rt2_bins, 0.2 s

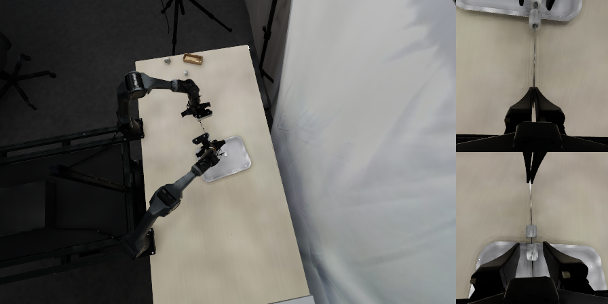R 406 127 45, 0 55 -84, 95 25 16, 43. L 368 291 46, 5 -31 -95, -97 -24 2, 2. Camera 432 -265 1200, 5 28 -96, 98 -18 0

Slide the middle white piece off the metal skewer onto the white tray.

0 128 128 128 128 128 128 152 128 128 128 128 128 128 255
